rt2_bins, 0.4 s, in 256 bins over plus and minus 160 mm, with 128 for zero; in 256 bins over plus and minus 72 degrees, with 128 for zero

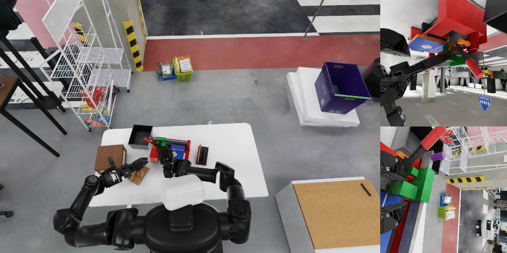R 566 123 154, 89 15 -42, 16 -99 0, 39. L 436 228 201, 52 -84 -14, 7 -12 99, 31. Camera -113 -26 1424, 55 -2 -84, -4 -100 0

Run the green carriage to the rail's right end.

0 121 92 129 128 128 126 144 128 128 128 128 128 128 165
